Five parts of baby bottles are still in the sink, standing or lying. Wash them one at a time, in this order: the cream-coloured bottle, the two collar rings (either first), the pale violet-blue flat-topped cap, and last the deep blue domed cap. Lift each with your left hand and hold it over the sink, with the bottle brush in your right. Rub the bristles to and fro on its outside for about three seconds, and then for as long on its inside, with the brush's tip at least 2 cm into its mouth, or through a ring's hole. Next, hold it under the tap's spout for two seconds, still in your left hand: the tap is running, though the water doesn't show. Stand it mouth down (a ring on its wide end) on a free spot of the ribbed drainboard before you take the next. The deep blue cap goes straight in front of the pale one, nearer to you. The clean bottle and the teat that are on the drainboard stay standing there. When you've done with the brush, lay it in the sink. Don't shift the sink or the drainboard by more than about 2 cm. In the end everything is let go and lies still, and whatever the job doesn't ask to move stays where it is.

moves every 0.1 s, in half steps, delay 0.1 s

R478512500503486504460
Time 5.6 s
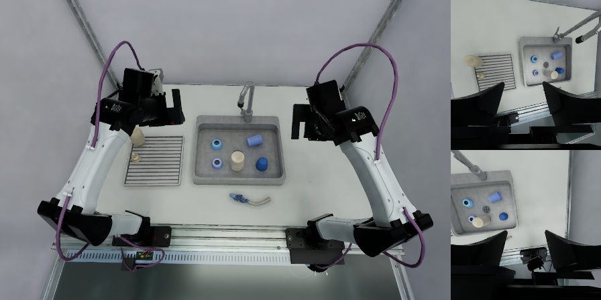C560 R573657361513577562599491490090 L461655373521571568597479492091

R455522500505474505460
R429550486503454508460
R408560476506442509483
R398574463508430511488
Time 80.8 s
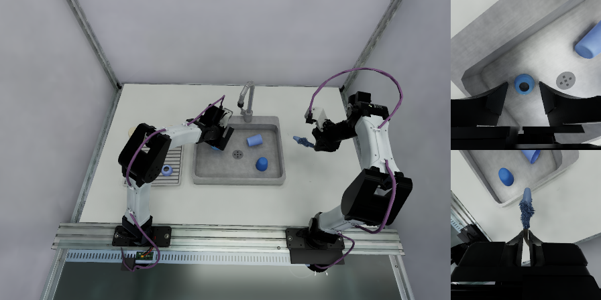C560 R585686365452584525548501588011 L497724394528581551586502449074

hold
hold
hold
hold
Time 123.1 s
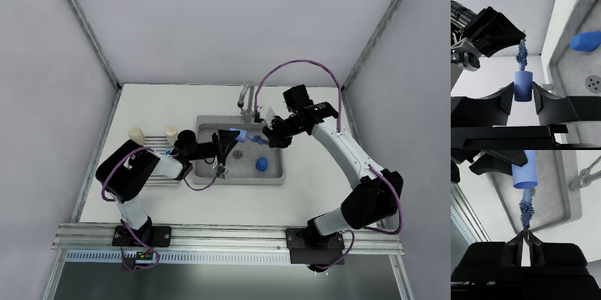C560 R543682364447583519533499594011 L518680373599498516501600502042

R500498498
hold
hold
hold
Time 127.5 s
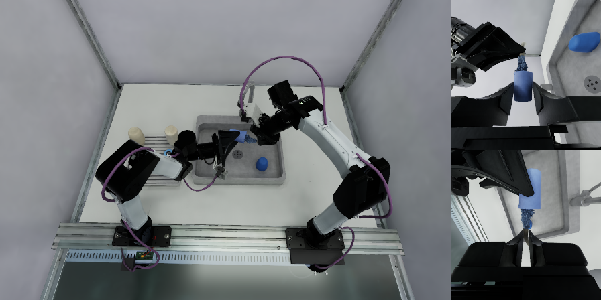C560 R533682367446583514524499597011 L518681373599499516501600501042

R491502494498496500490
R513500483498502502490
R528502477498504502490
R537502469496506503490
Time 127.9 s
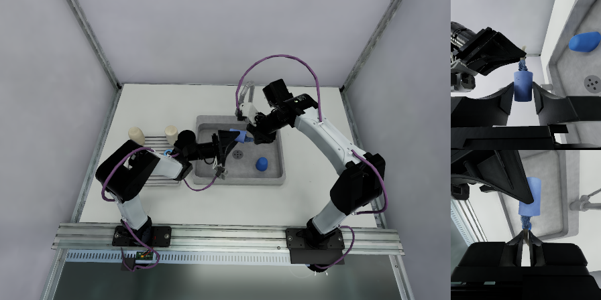C560 R531682368446583513522499597011 L518681373599499516501600501042

R520502488
R500500510
R490504514
R492504512
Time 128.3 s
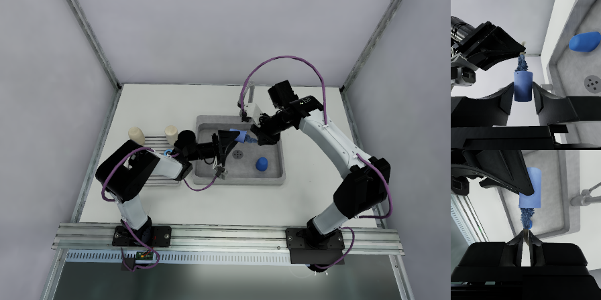C560 R533682368445583514524500597011 L518681373599499516501600501042

R497506505
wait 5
R521504492500506498490
R540502485500510498490
R563506468500510498490
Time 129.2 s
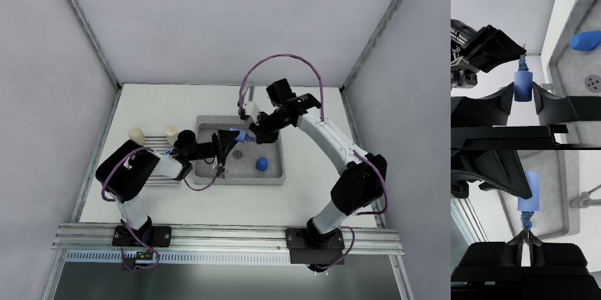C560 R533682368445583513525501597011 L518681374599499516501600501042

R581506453500510498490
R599502450503508495490
R608500455503504495490
R631508471503504495490 L502510512477500496490
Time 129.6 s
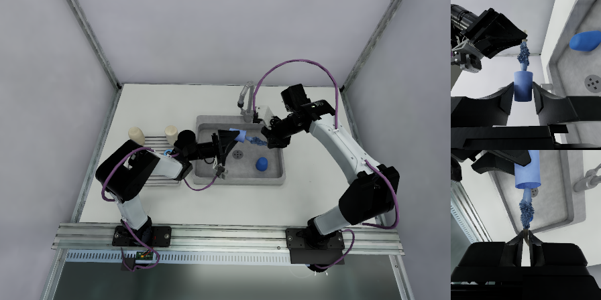C560 R547682364447583518532500595011 L518681374599499516501600501042

R645516482501504496490 L504520524454500492490
R656524487497506496490 L507532550431498490490
R656524485498506498490 L508538566419496488490
R643524483496506503490 L508540580414494485490
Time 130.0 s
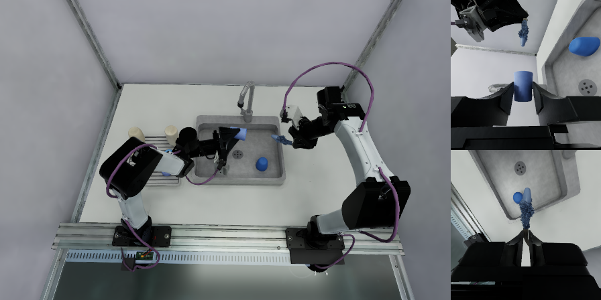C560 R572683365451583525542498591011 L519684380598498519506597478042

R632524487495508505490 L509540586412494483490
R600518490497504505490 L508540580420494484490
R572506495499502504490 L507534574430496484490
R533498494 L503524554449498489490
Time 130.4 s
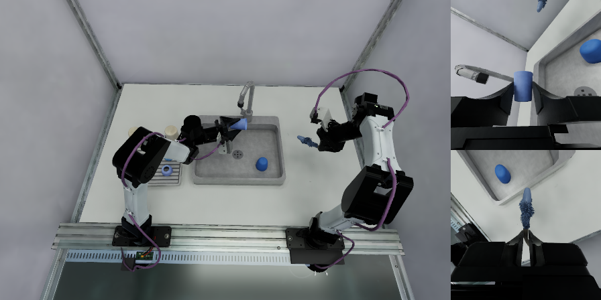C560 R590687365452583527550501587011 L521688393597498524514585449042

R508496490 L503518538462500491490
R496498489499496504490 L501512516477500496490
R494498489 L503508504485502497490
R494498489 L501508496492502499490
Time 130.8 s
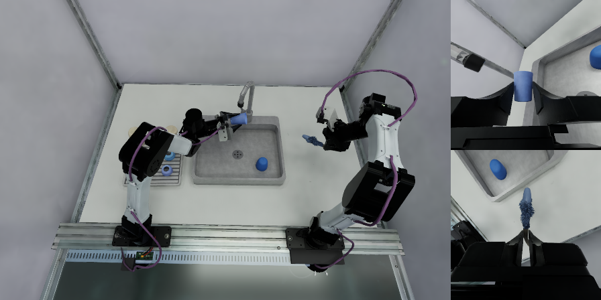C560 R594686366452583528549499587011 L521690400596498526519574435042

R496498489 L502506498
R496498491 L502504498
R499500492 L502504498
R499500496 L502504498
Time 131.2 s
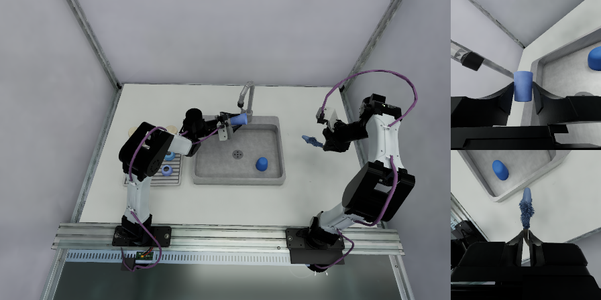C560 R593686365450583527549501587011 L521691400596498526520572433042

hold
hold
hold
hold
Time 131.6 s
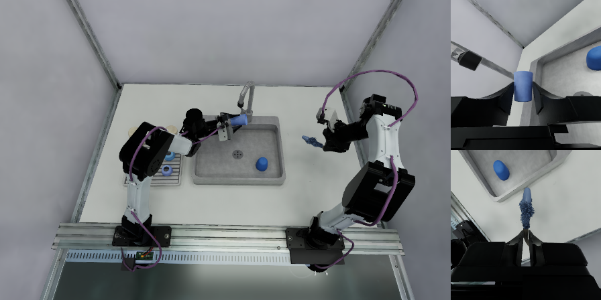C560 R593686365450582527549501587011 L521691400597498526519572433042

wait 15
L467528500495480517490
L435556499488458535490
L391562467485442555490
L361544435489436567490
L349514415497442576490
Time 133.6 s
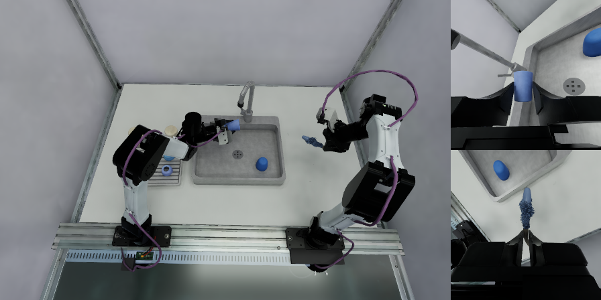C560 R593686365450582527549501587011 L509700396588520544519569430042

L348506411500448581490
L349522413495456588490
L340546412488458593490
L332558414481464601490
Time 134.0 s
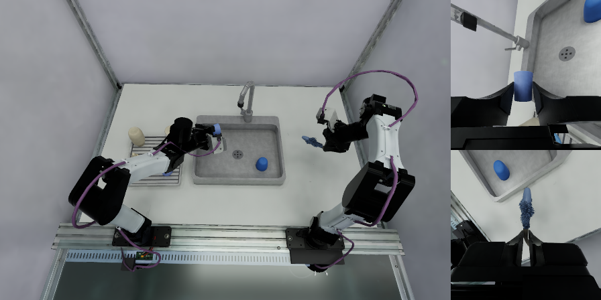C560 R593686364450582527549501587011 L490691386566541563511578438042

L328560413478470605490
L328554423474480608490
L330538435474486608490
L334524454472494606490
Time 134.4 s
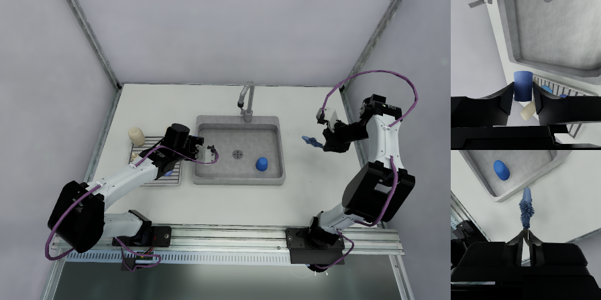C560 R593686364450582527549501587011 L468697375532571563484570430042

L331520465470498605490
L327526476465502602490
L332538483459506599490
L350554488456506585490
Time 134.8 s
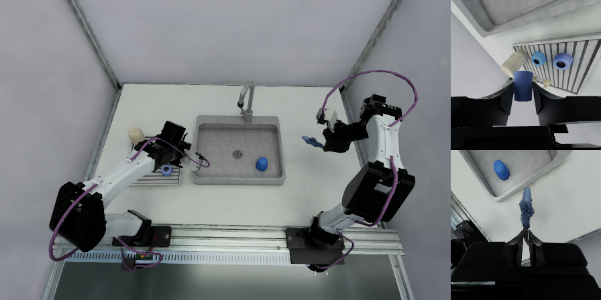C560 R593686364450582527549501587011 L446700373496585552460546421042

L367562493458506572490
L403566491469506552490
L433568488476506539490
L460564479482506525490
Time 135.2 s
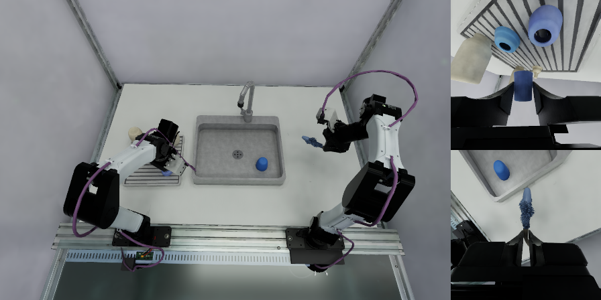C560 R593686364450582527549501587011 L431709373474589537451521415042

L471562473485504519490
L477540476488502514490
L480522481494502511490
L481510487496500511490
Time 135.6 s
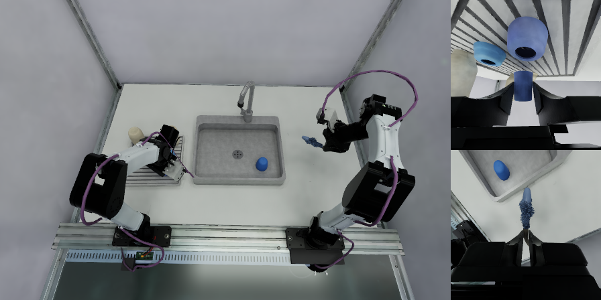C560 R593686364450582527549501587011 L429717372470590532448513415042

L481508485495500509490
L481510483495500509490
L482510481494500509490
L485508482495500509490
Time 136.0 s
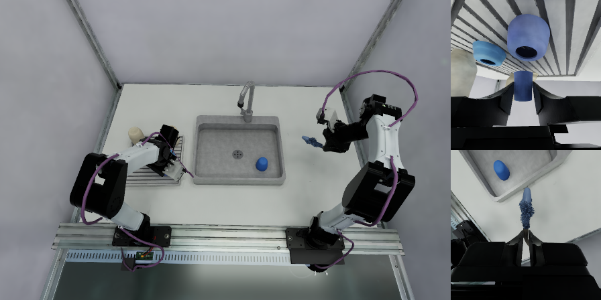C560 R593686364450582527549501587011 L428717371468589532448512415042

L490504488497500507490
L495502493
L497500496
hold
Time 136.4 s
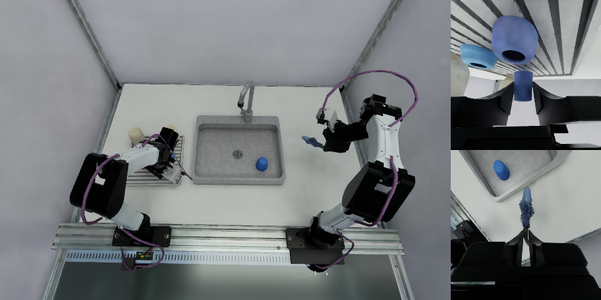C560 R593686364450582527549501587011 L426718370466589531448510415042

L502504500496500501490
L502510500
L502514500494500501490
L502514502492500501490
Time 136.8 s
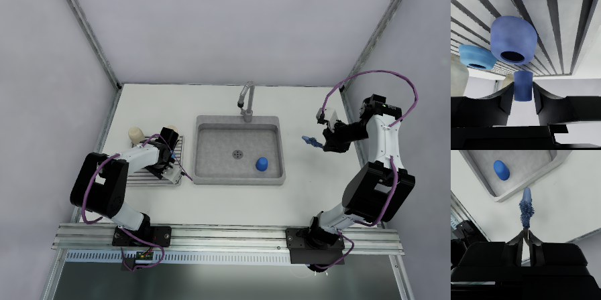C560 R593686364450582527549501587011 L426719370465589530448508415042

L503508504496500501524
L503502506498500500524
L503496508500500498523
L503496508
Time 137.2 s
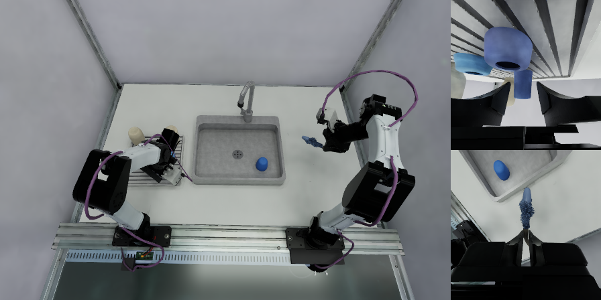C560 R593686364450582527549501587011 L426721369464589528448506415063

L503496508
L503496508
L505496507
L503498504
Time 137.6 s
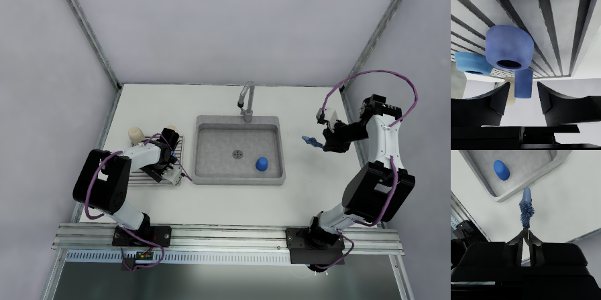C560 R593686364450582527549501587011 L426720370464589528448506415065

hold
hold
L502502498
L504502499
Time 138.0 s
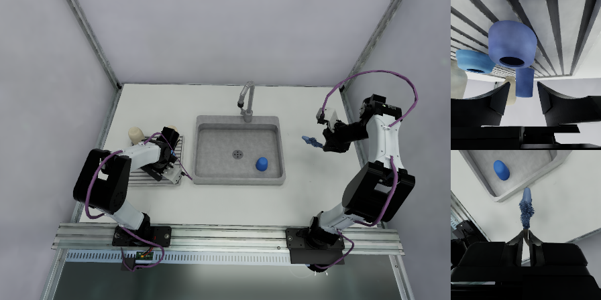C560 R593686364450582527549501587011 L426720370464589528448506415065

hold
L502484486496498501500
L499466474492494501500
L512446474499486494500
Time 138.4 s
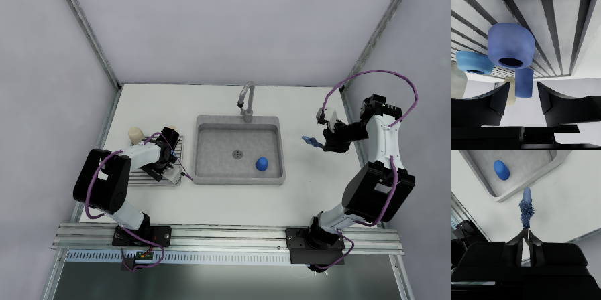C560 R593686364450582527549501587011 L426720369464590526448504415065

L525430479510478488500
L564430485522470476509
L599438485529466467509
L635452484530462454507
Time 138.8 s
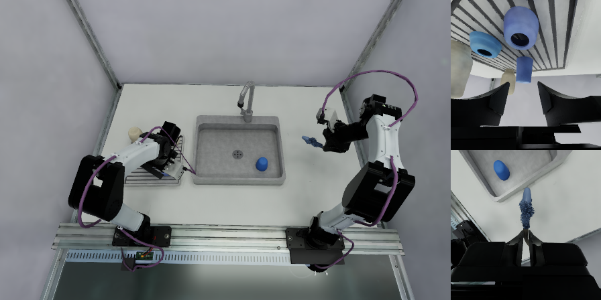C560 R593686364450582527549501587011 L433709368469591529457513411073

L655458483531458446500
L666464485528456440500
L674470485525454437500
L676482487519454434500
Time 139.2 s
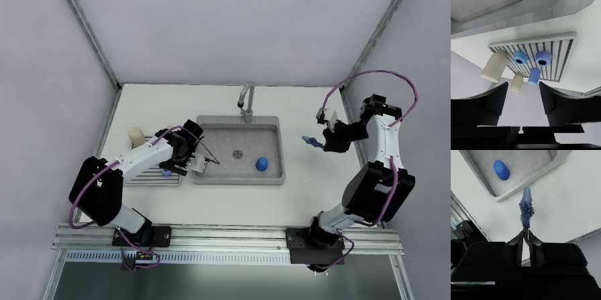C560 R593686364450582527549501587011 L457702367487591539475535410073

L678492487512454431500
L681498490508456428500
L688496495503456426500
L695496498499458425500
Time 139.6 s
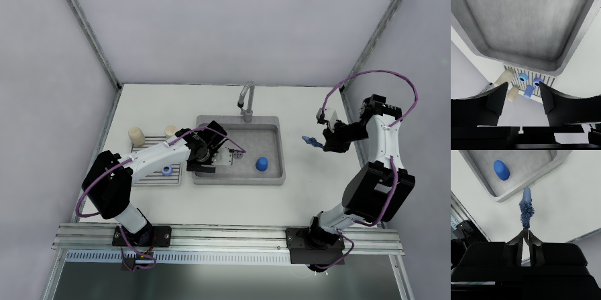C560 R593686364450582527549501587011 L481702365505591542501542409073

L699498499493460424500
L699502499486462423500
L699504497481464424500
L697506500477468429500
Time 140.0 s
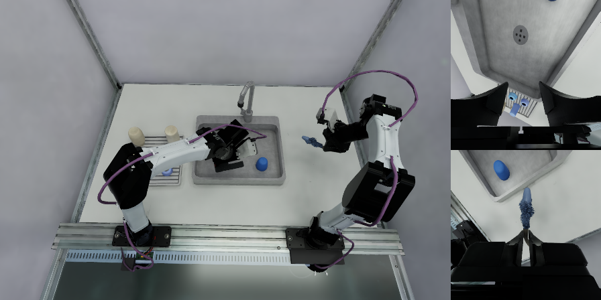C560 R593686364450582527549501587011 L503704365522589540525534409073

L697508500474470432500
L681514503475476439500
L666518507476482447500
L627518506483488460500
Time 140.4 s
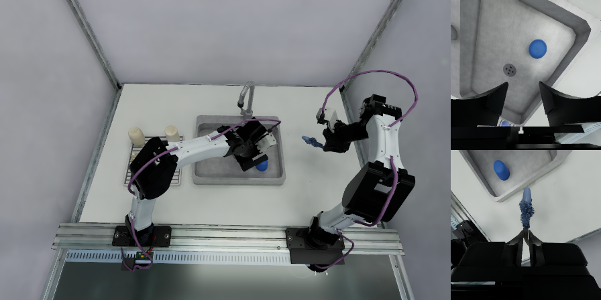C560 R593686364450582527549501587011 L527710366539586533543515411073

L598518503489492470500
L566504496494496477500
L552490495498498480500
L546480496503500483500
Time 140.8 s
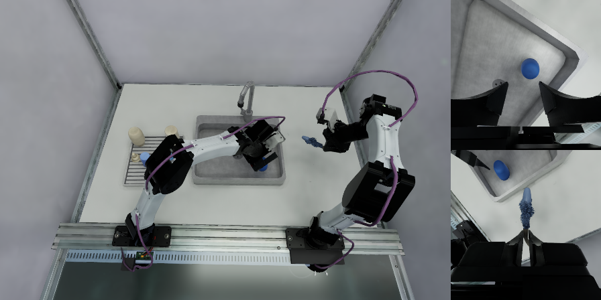C560 R593686364450582527549501587011 L537716367544585528549504413073

L542476497505500483500
L540478497505500485500
L538482495503502485500
L532484496504502487500
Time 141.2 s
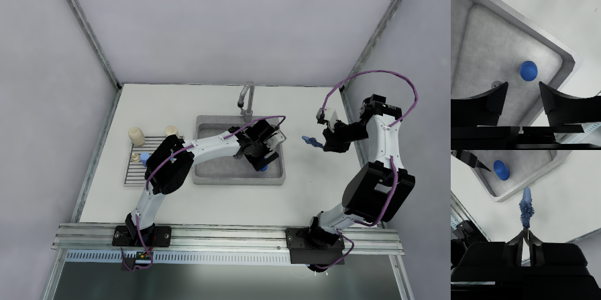C560 R593686364450582527549501587011 L539715367546584529549503413073

L522486500503500491500
L513490504503500493500
L505494503
hold
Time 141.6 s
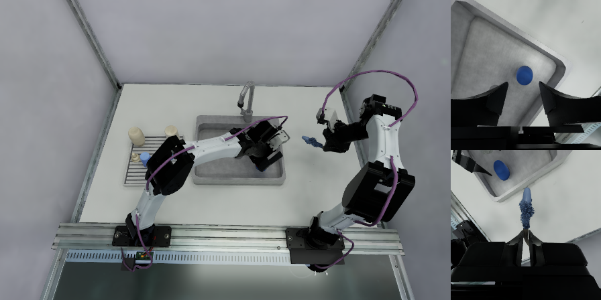C560 R593686364450582527549501587011 L542713367551581530549502413073

L496500499
L494502499
L493502497
L493502497
L493502497
L493502497
L493502497
L493502497
L493502497
L496502499
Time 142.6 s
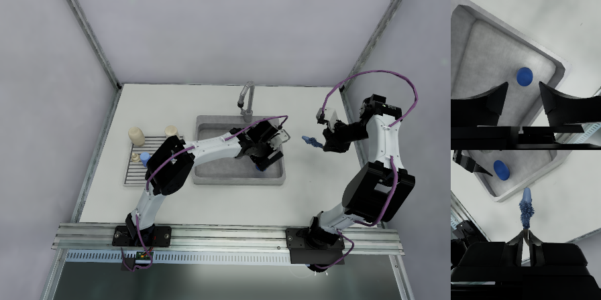C560 R593686364450582527549501587011 L543713367551581530549502413073

L496500499
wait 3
L509510505
L517524507502500498500
L520542509
L522560508
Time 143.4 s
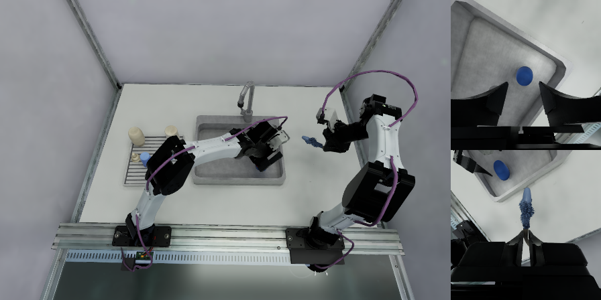C560 R593686364450582527549501587011 L542714367551581530549502413073

L519570507498500502500
L513576502497500505500
L510560500
L511538502
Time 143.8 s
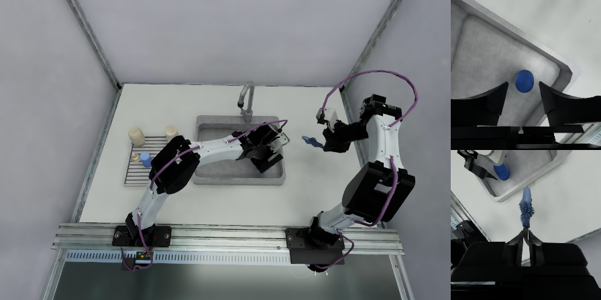C560 R593686364450582527549501587011 L544720368550581530549502413073

L511526502
L510526500
L508526501
L508526499
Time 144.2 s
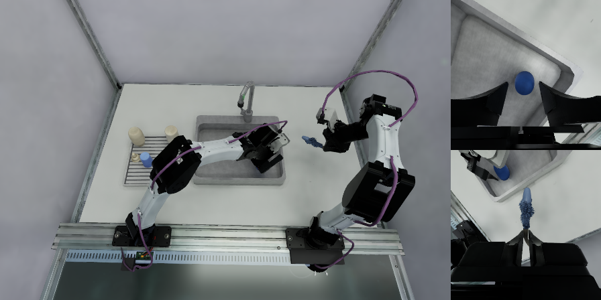C560 R593686364450582527549501587011 L544720368551580531549502413073

L506526499
L504520497
L502508500
hold
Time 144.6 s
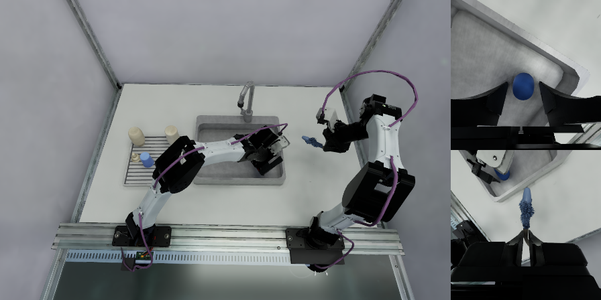C560 R593686364450582527549501587011 L545724368550581530549502413073

L502494502
L500494502
L500496502
L500496502
L500496502
L500496502
L500496502
L500496502
L500496502
L500496502
L500496502
L500496502
L500496500
L500496500
hold
L500496502500500500460
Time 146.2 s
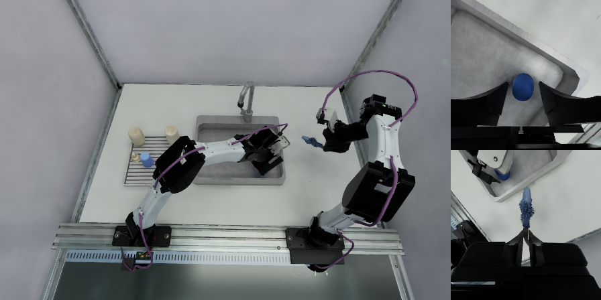C560 R593686364450582527549501587011 L545724368550581530549502413073

L500496502500500500460
L500496500500500500460
L500496500500500500460
L500496500500500500460
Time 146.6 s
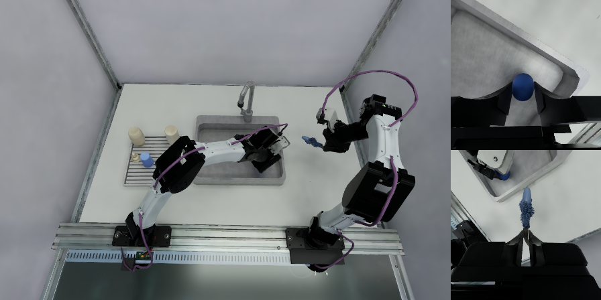C560 R593686364450582527549501587011 L545724368550581530549502413048

L500496500500500500460
L511470502499496494490
L523444504498492486490
L528408507494480465490
